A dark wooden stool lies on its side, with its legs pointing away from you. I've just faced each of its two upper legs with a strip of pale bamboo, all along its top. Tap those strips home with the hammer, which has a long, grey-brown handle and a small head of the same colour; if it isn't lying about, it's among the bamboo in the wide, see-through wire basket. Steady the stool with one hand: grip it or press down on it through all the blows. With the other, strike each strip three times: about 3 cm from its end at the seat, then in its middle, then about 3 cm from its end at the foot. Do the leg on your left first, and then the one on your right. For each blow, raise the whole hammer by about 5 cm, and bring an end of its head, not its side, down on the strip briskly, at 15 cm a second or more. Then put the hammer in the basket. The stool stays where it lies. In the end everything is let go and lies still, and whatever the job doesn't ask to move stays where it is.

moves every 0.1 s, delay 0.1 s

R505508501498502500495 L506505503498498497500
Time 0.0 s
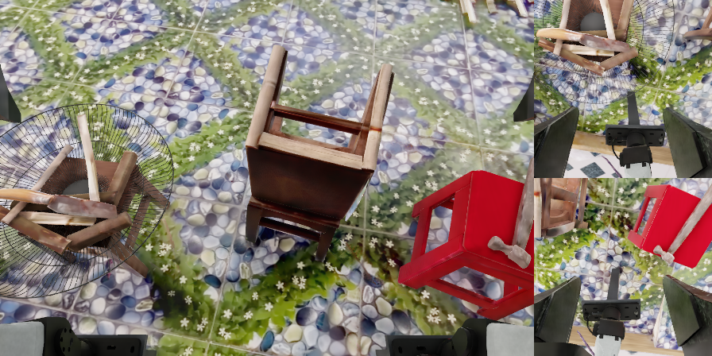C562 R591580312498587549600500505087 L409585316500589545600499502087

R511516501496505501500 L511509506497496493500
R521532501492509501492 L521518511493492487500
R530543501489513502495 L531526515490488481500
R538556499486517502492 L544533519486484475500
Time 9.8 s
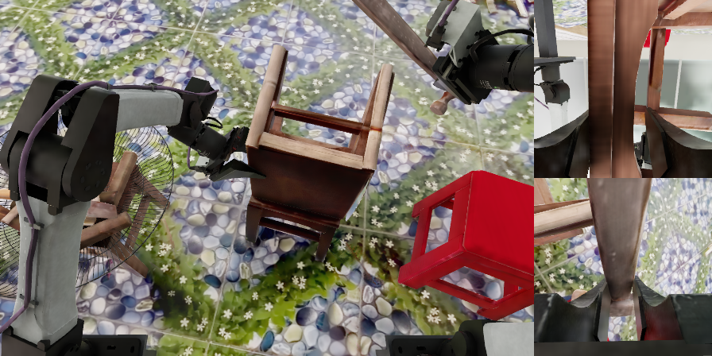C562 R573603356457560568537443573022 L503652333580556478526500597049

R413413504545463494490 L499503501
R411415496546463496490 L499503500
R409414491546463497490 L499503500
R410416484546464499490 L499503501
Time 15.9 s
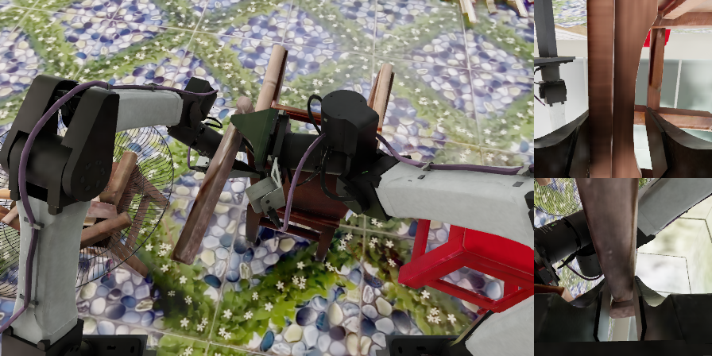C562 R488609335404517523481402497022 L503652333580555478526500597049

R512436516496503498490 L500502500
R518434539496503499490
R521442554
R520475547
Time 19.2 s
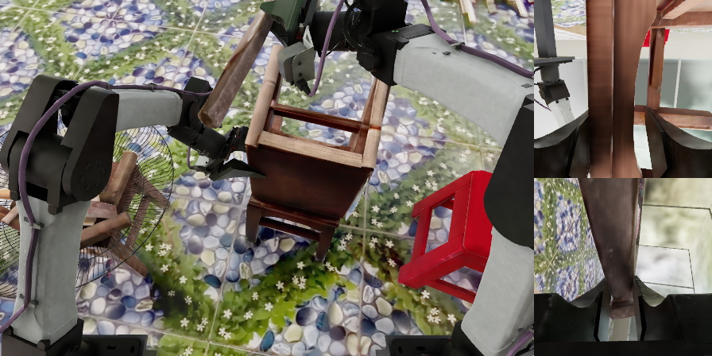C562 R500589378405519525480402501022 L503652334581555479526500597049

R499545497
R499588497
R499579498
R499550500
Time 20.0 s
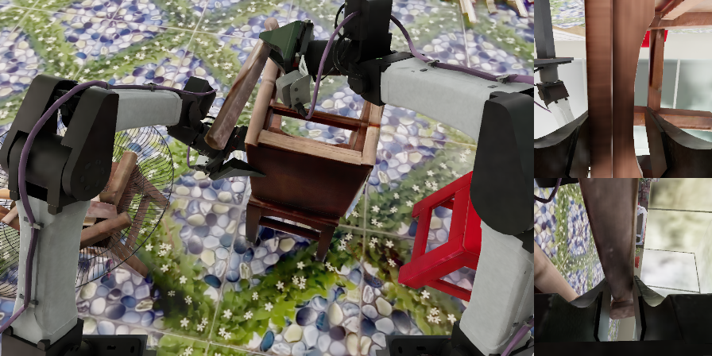C562 R500599378405521523479402503022 L502652334581556480525499597049

R548439436502507505490 L501501497
R555478433498509504490 L501500497
R555509436496509504490 L501500497
R553516438496509504490 L501501497
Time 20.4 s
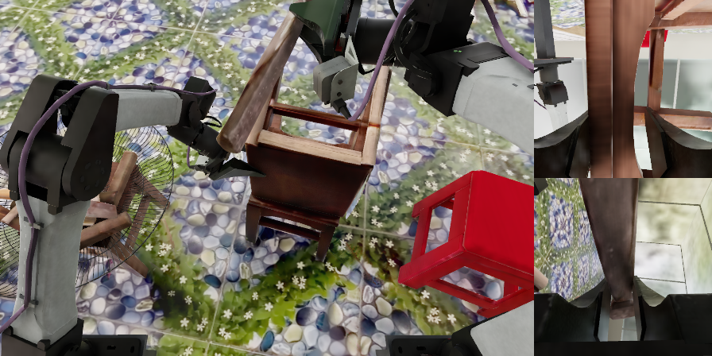C562 R516580355406517530483401502022 L502652334581556480525499597049

R552509437500508505490 L501501497
R551499435505507506490 L501500497
R545502440507506507490 L501500497
R539513446506505506490 L501500497
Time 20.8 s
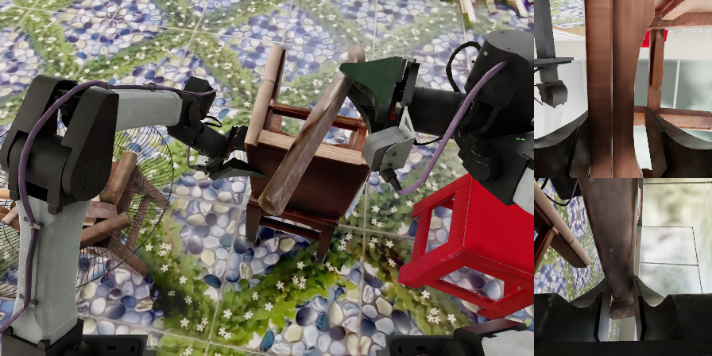C562 R533586334409514539487401504022 L502652334581556480525499597049

R527524460503503505490 L501501497
R520528471501502503490 L501501497
R511517484 L501500497
R506506492 L501500497
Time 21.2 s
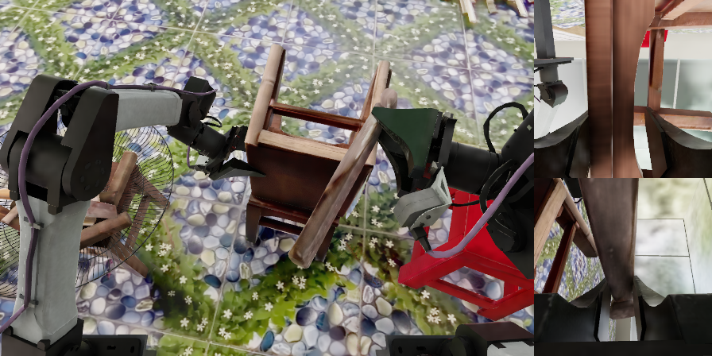C562 R541594324409511541490401504022 L502652334581556480525499597049

R503499496 L501500497
R502499497 L501500497
R503501497 L501501497
R503502498 L501500497
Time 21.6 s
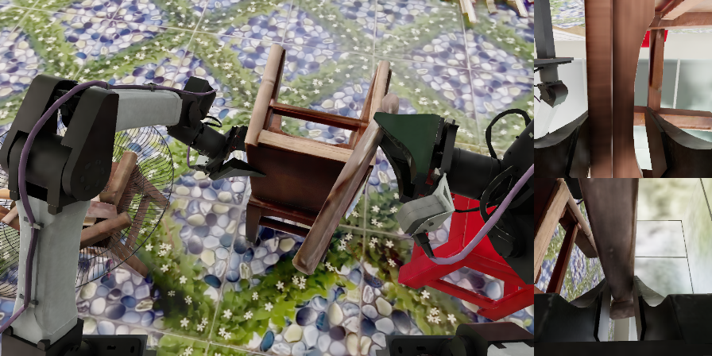C562 R541593323409510540490400502022 L502652334581556480525499597049

R503502498 L501501497
R502503499 L501501497
R501502500 L501501497
L501501497
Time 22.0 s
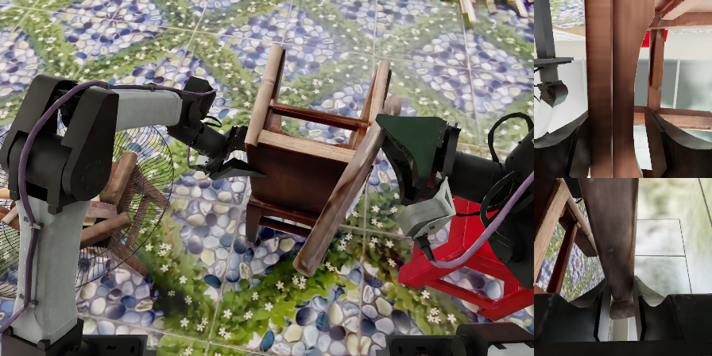C562 R542594323409509541491400502022 L502652334581556480525499597049

L501501497
L501501497
L501500497
R500498506 L501500497
R499496511 L501501497
R499496511 L501501497
R499495510 L501501497
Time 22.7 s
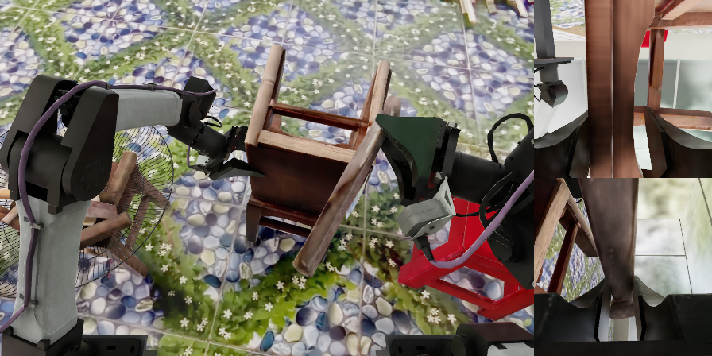C562 R542594323409509541491400502022 L502652334581556480525499597049

R499492508 L501500497
R499490507 L501500497
R499532507 L501500497
R499574507 L501501497
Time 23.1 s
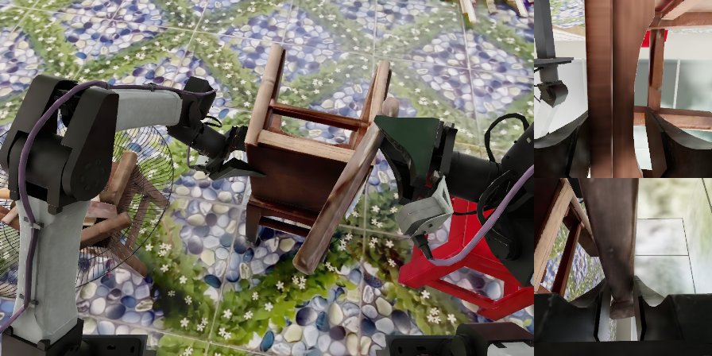C562 R541595324409509541491400502022 L502652334581556480525499597049

R499566504 L501501497
R499533499 L501501497
R504475506494503501490 L500501497
R506440515492503501490 L500501497
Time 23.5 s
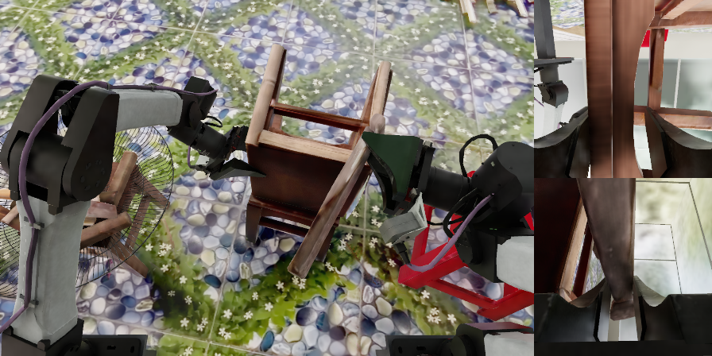C562 R541607325408507540491400497022 L503652334581555480525499597049

R512440539494502500490 L499501498
R519461558495502500490 L499500498
R518506556488501500490 L499501498
R513528545484500500490 L499501498
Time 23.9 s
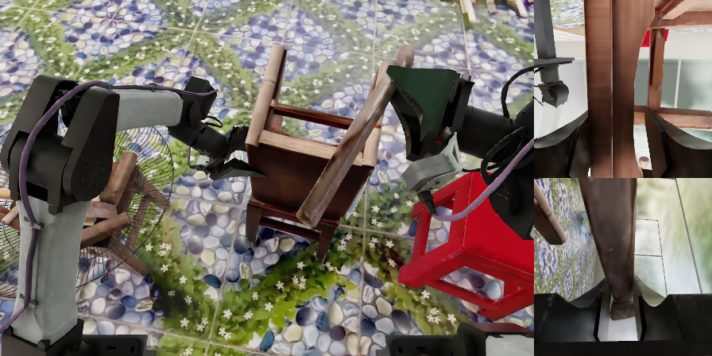C562 R545584338410503543492401490022 L503652334581555480525499597049

R505521521489499500490 L500501498
R500500507497497499490 L499501498
R499495501 L499501498
L499501498
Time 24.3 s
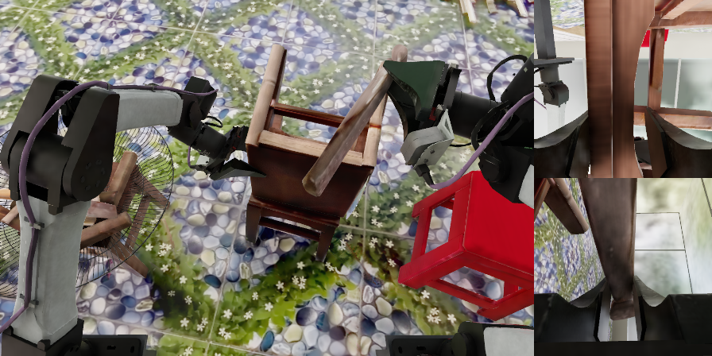C562 R547590347410508543492400501022 L503652334581555480525499597049

L499501498
L500501498
R499542501 L500501498
R499583501 L499500498
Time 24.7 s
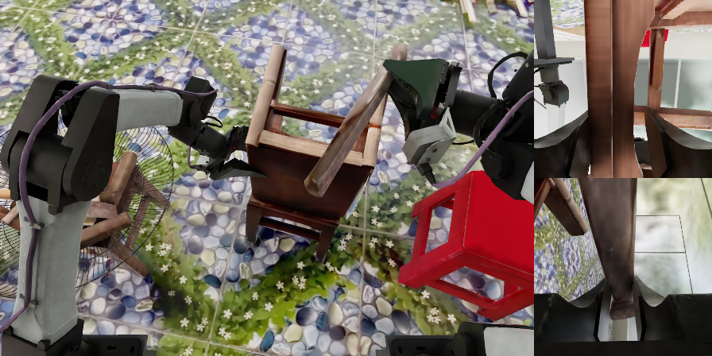C562 R547591347410508542491400501022 L503652334581555480525499597049

R500575499 L499501498
R500541495 L499501498
R503472503497502501490 L499501498
R506438512495503501490 L499501498
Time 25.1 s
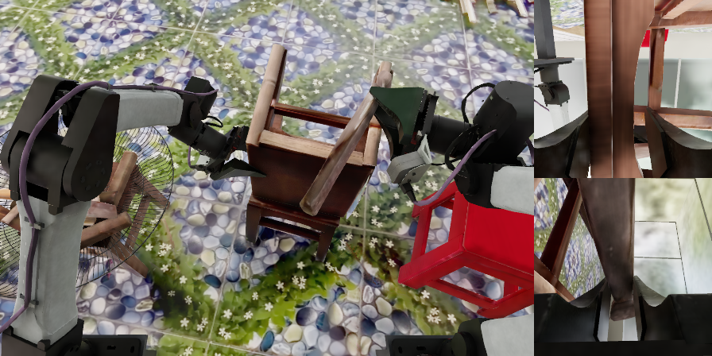C562 R546606348409509540490400499022 L503652334581555480526499597049

R513437535496503501490 L499500498
R518452551498503501490 L499500498
R517492549493502501490 L499500498
R512524542486501502490 L499500498
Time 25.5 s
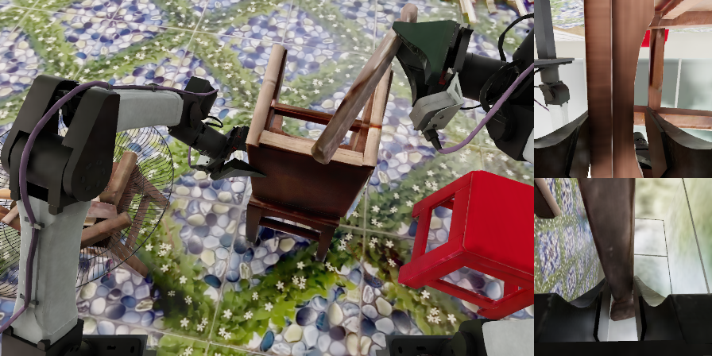C562 R551581362410505543490401490022 L503652334581556480526498597049

R505530522486500502490 L499500498
R501516508491499501490 L499501498
R499503500496499501490 L499500498
L499500498
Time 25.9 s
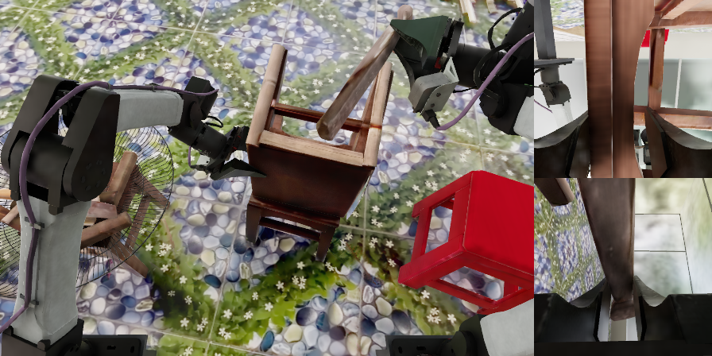C562 R553588368410509542491400501022 L503652334581556479526498597049

L499500498
L499501498
R499543500 L499500498
R499585500
R500576500 L499500498
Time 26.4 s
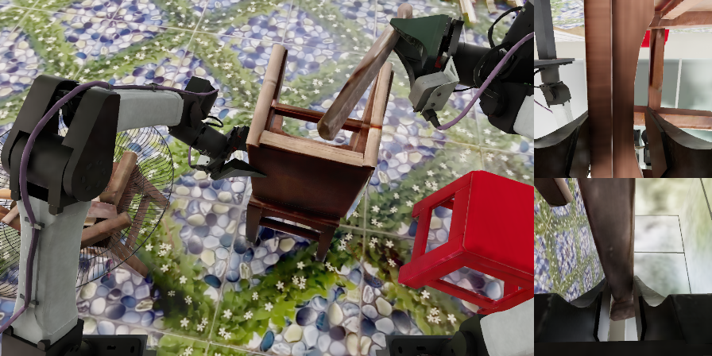C562 R553594368409508542491400499022 L503652334580556479526498597049

R500547498497500500490 L499500498
R501473497 L498501498
R502440498496503501490 L499500498
R494427496496501501490 L499500498
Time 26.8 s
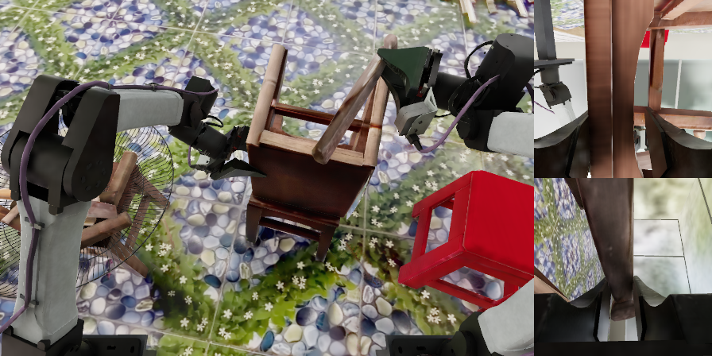C562 R552601369409509539491400503023 L503652334580556479526498597049

R487423493499500501490
R470452488496497503490 L499500498499500501517
R455483486489495504490 L499500498499500500517
R437503482485491506490 L499500498499500500533
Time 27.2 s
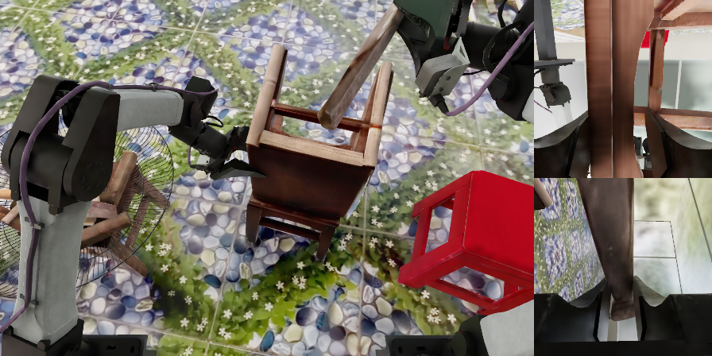C562 R549580367408506538492400497023 L502654333579558479526500597056

R429504479485490507490 L503492504502500495519
R434500478488491507490 L504488507503500494515
R441500479490493508490 L505488508504499493505
R448501481491494508490 L499484510504499493500
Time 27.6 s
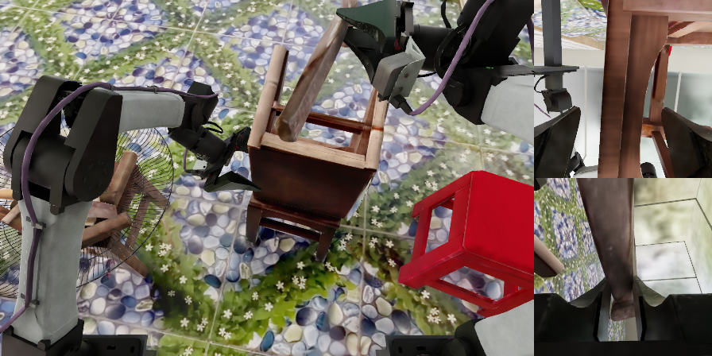C562 R523580359402504520498401511023 L501656331576561477526504596086

R452501483491495508490 L493480511504499494500
R454501486491496508490 L481473514503500495500
R455503488490496507490 L471465516503500495500
R459506492491497507490 L460457524508497496500
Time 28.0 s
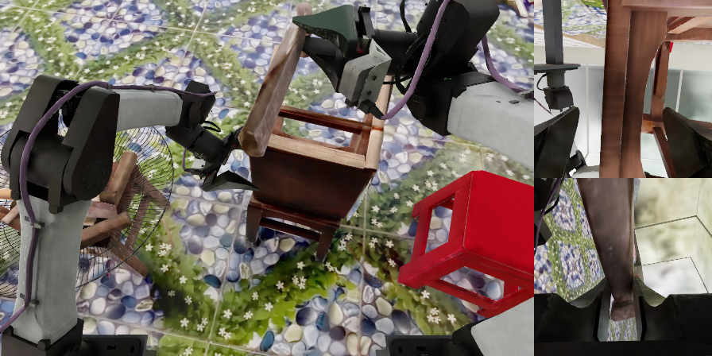C562 R508578352400499508502402519023 L498653333577559477527502596086

R461507494492499506490 L455455526512494498500
R466504498494501506490 L452452529520491498500
R468501500496502506490 L451445535530489498500
R473499504499503505490 L455442535537489497496
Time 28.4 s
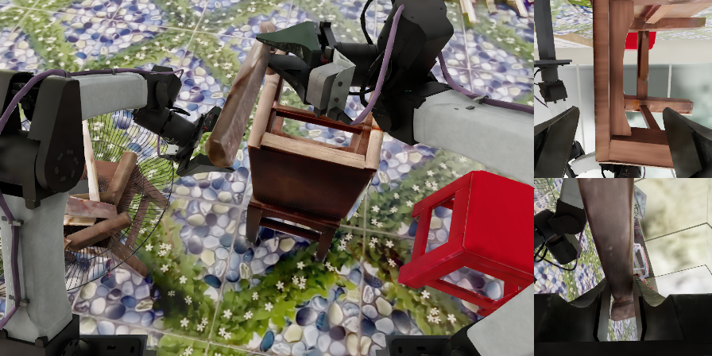C562 R496583348400497501503404528023 L483645341580559490517493598086

R476497506500505505490 L460444537542490496500
R482497508502506504490 L472440531545494494492
R486497508502506504490 L482433525546497492494
R490496508503506504490 L492423514547502489491
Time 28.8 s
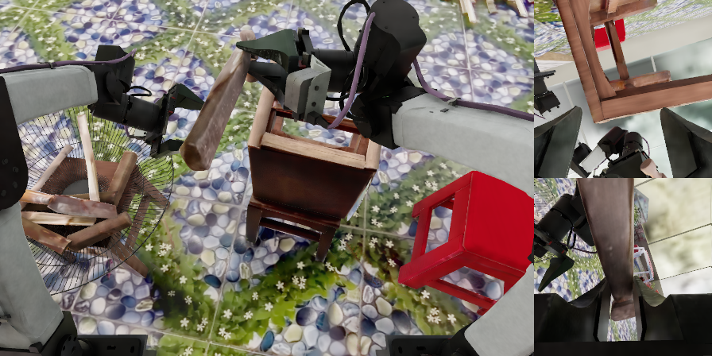C562 R490584348400496500503405530023 L472634348581556515508464593078

R493495508503506504490 L498415506548505486495
R495494507503505504490 L503412495548509485492
R495493506503505504490 L506411487548512484495
R495494506502505503490 L508411477547515485491
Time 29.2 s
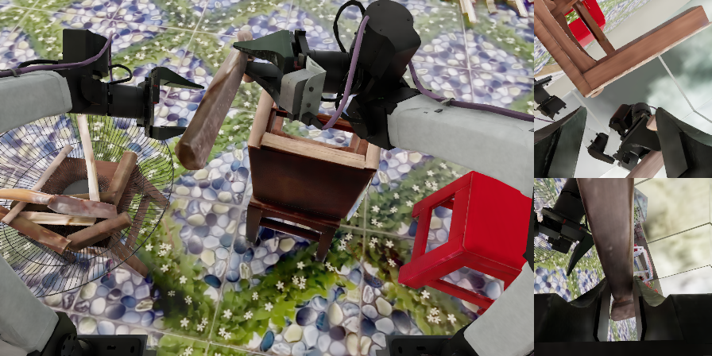C562 R490585348400496501504405530023 L473617347588538527506434575068

R495494506502505503490 L510411469547517485494
R496495505502504503490 L511415466543518487500
R498496504501503502490 L510420465539517489500
R500496504 L510431470533514492500
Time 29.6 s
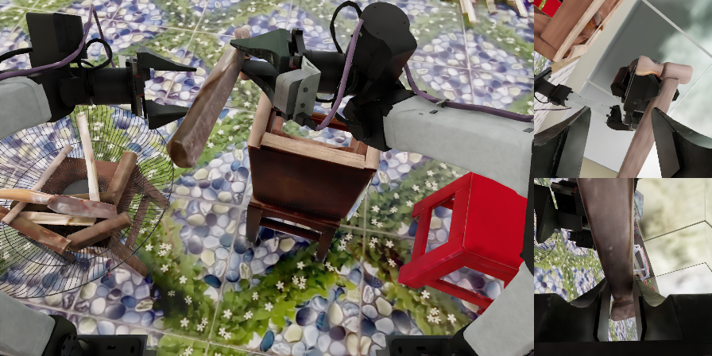C562 R489584349400494504507404528023 L476598339595518524504414550063

R500497502 L508439474527511494500
R500498501 L505450482522508495500
L504456487518505496500
L503461492517504497500
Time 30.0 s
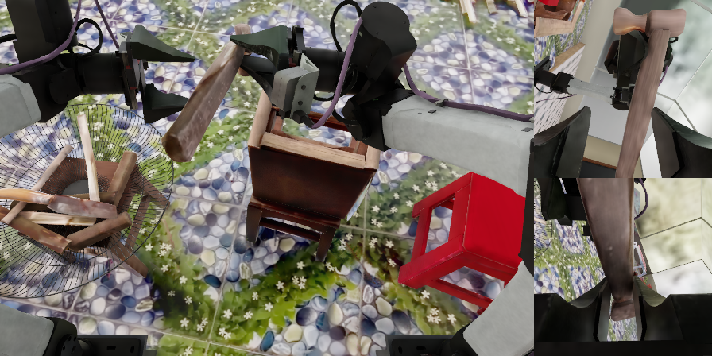C562 R489583350400493505508404528023 L478590334598512518504409541063

L502464493516503498500
L501465494516502498500
L500468493515502498500
L500470493514501498500
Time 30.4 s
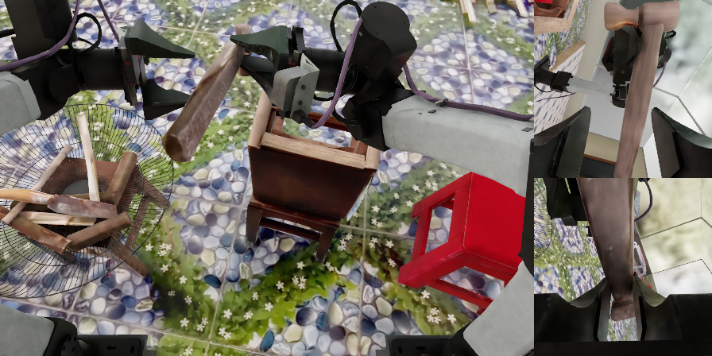C562 R489583350400493505508404528023 L478588335598511517504408539063

L500470493514501498500
L500472494513501498500
L500480497509501499500
L500491500504501499500
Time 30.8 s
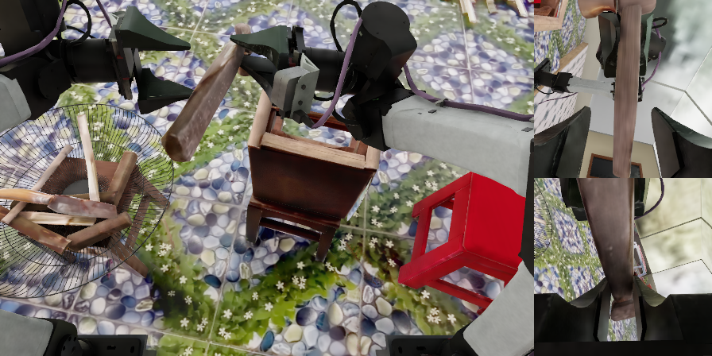C562 R489583350400493505508404528023 L478581333598508517503404528063

hold
L501504501
L500505502
L500505501
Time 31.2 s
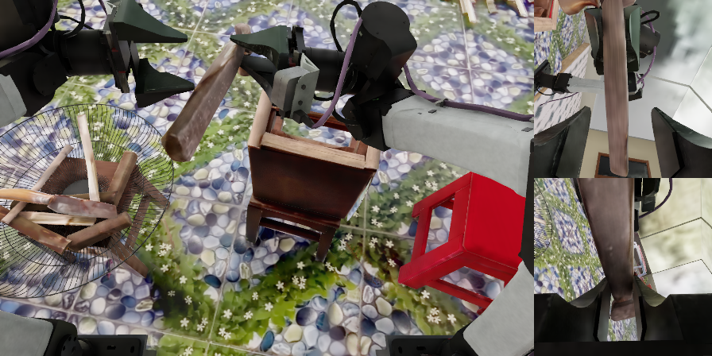C562 R489583350400493505508404528023 L478580333598507517502403526063

L500505501
L500505501
L500505501
L500505501
L500505501
L500505501
L512507502498500499500
L524510502498501497500
L534509505499500497500
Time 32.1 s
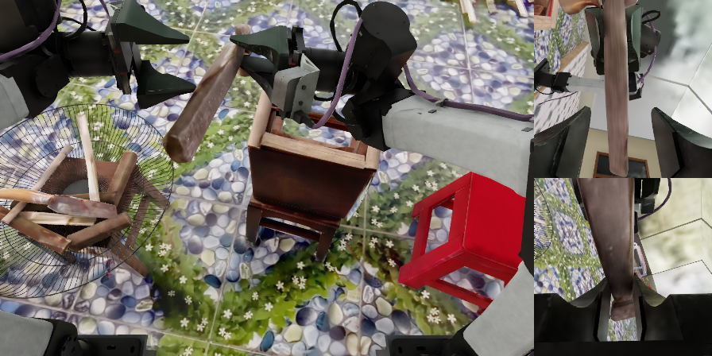C562 R489583350400493505508404528023 L481581331599506514502404528063

L535506511500498497500
L529502515501496498500
L524500516502494499500
L518501516502494500500
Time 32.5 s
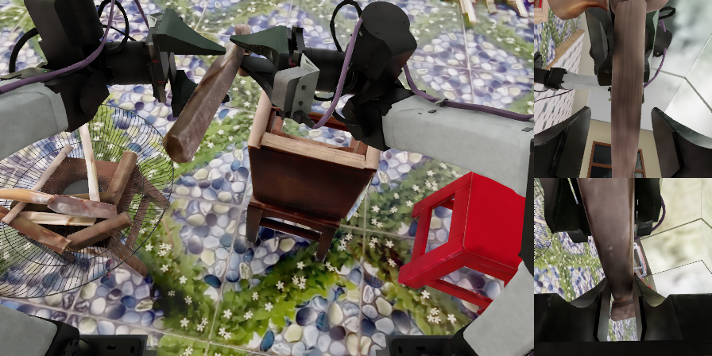C562 R489583350400493505508404528023 L492583330599504509501405530063

L515500515502494500500
L510498515503494500500
L507496514503495500500
L504495514504495500460
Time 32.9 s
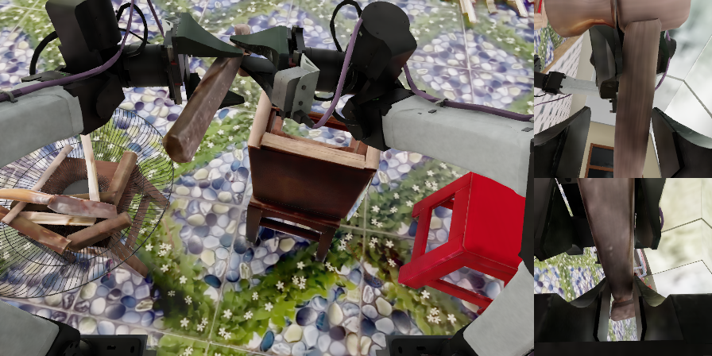C562 R489583350400493505508404528023 L496584331599505511501405531063

L502494513504495499460
L502495512504496499460
R501495501 L502499510502496500473
R501495501 L502499510502496500474
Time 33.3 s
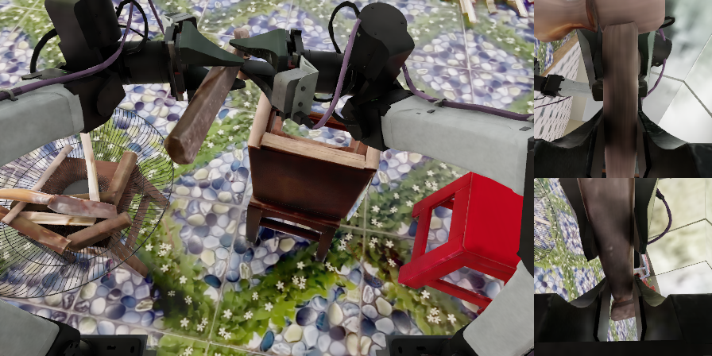C562 R489585350400494504506405529023 L496583332599504511500405530027

R501495500 L502499510503496500474
R501495500 L501499509503496500490
R500495500 L501499509503496500490
R500495499 L500499508502496500490
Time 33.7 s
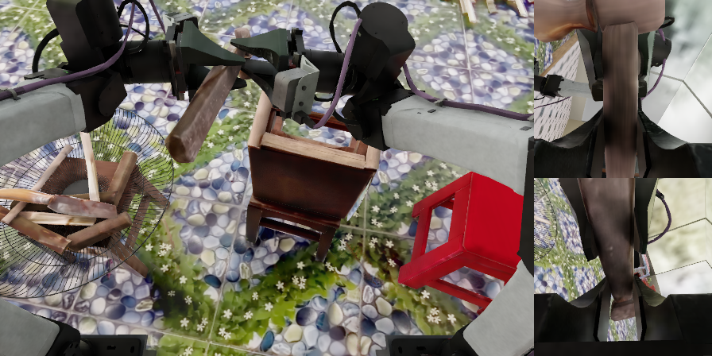C562 R489585350400494504507405529023 L496583332599504511500405530027

R500495499 L500499508502496500490
R500495499 L500499507502497500490
R499495498 L500499506502497501490
R499495498 L500499506502497501490
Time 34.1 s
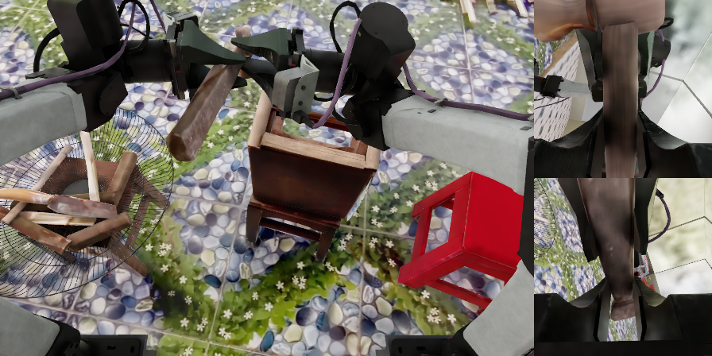C562 R489585351400494506507405529023 L496583333599503511500405530027

R499496497 L500500505502497501490
R499496496 L500500503501497501490
R499497495 L500500503
R498497495 L499501502
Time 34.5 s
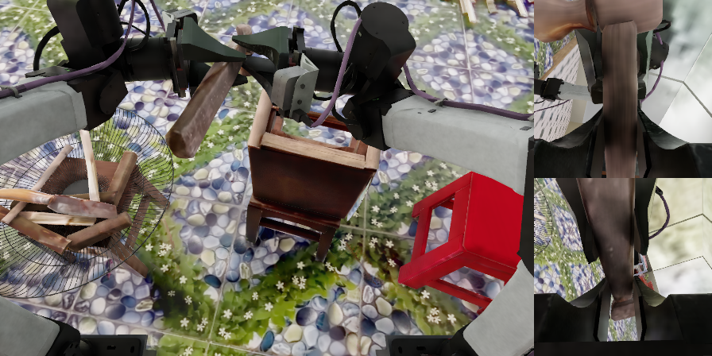C562 R489584351400494507508405529023 L496583334599503513500404529027

R498497494
R498498494
R498498494
R498498495 L499501500500499500514
R498498495 L500501500500499500513
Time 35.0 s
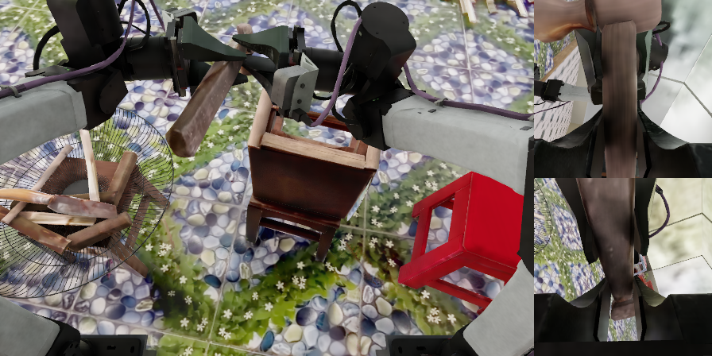C562 R490584351401494508508405529023 L496582334599504514500404528027

R498498495 L500501500500499500512
R503499500 L499499488498507499500
R505500504 L500499486497508499500
R505500504 L500499486497508499500
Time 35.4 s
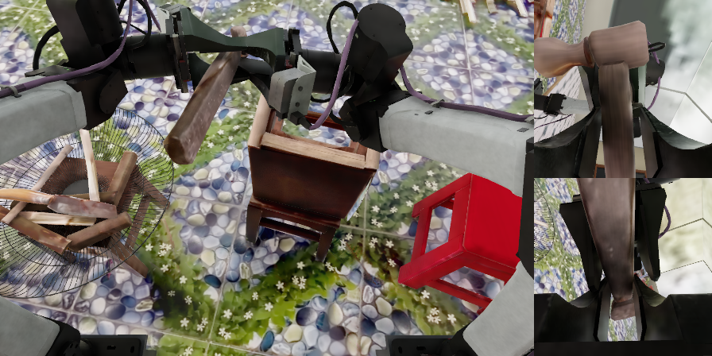C562 R488584349400493504508405529023 L496583338598505521499403526039

R505500504 L501500490497508499500
R505500503 L501501494497507499500
R503500503 L502501497497507499500
R503500503 L502502499497507499500
R502500502 L502502499497506499500
R501501502 L501502498497505499500
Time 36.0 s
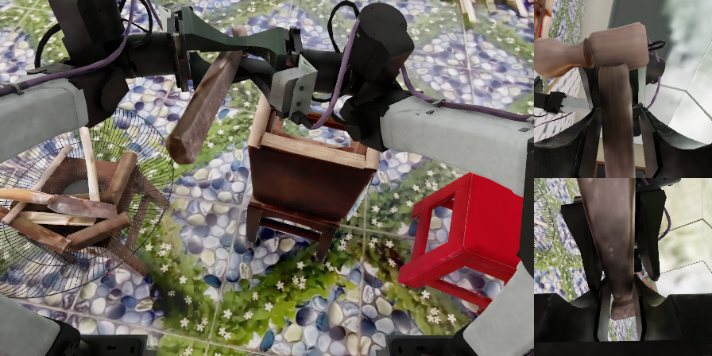C562 R488583349400493504508404529023 L497583338598504519499403526039

R500501501 L501502497497505499460
L501502497497505499460
L501501496498505499477
L500501497498505499476
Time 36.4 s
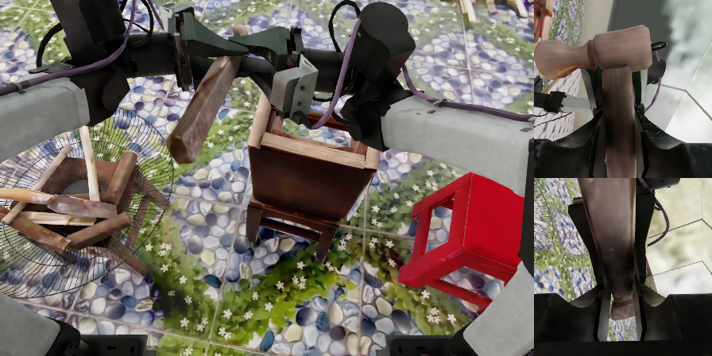C562 R488583349400493504508404528022 L497583338598504519499404526025

L500501496498504499476
L500500495498504499490
L500500495499504499490
L500500495499503500490
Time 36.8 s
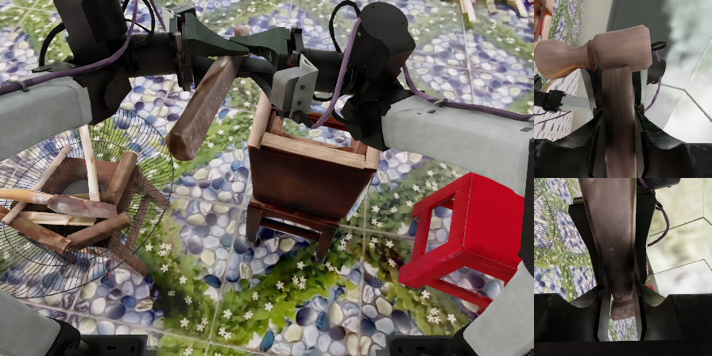C562 R489584350400494505507405529022 L497584339598504518499404528025

L500499495500503500490
L500499495
L500499496
L500499496
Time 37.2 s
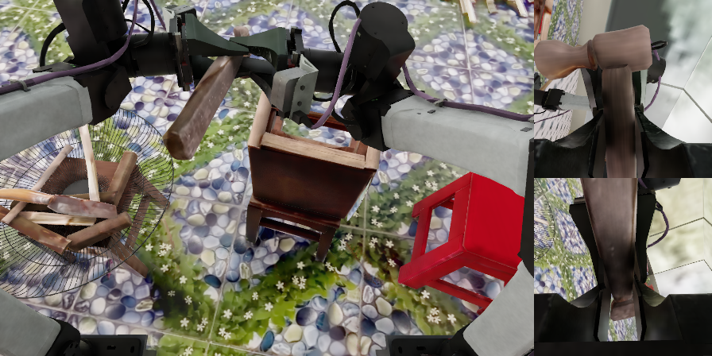C562 R489584350400494505507404529022 L497584339598504517499404528025

L500500496
L500500497
L500500497
L500500497
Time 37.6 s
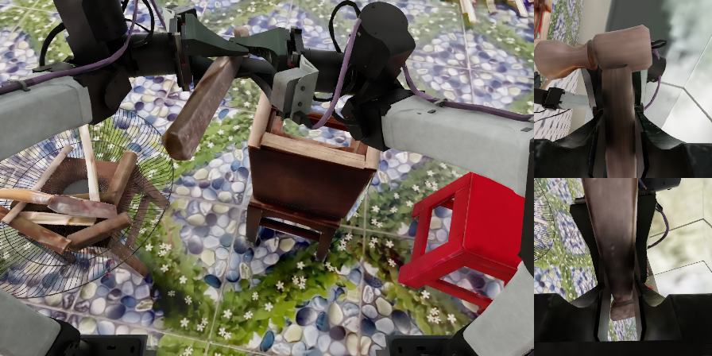C562 R488584349400494504507404528022 L497584338599504517499404528025

L500500498
hold
hold
R501500501500501501531
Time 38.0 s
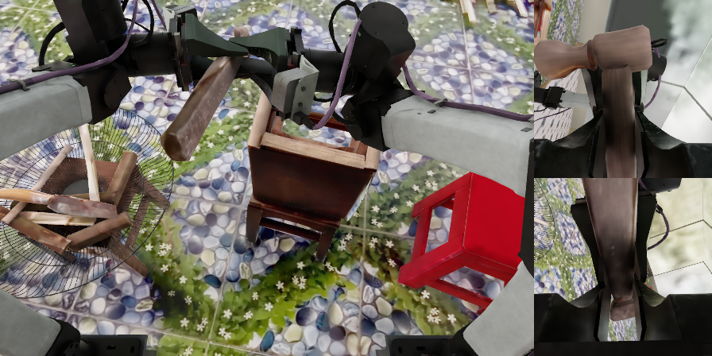C562 R488584349400494504507404528022 L497584338599504516499404528025

R500500501500501501531
R501500502500501500527
R499511503496501498500 L501498504501497500490
R499511503496501498500 L501498505501496500490
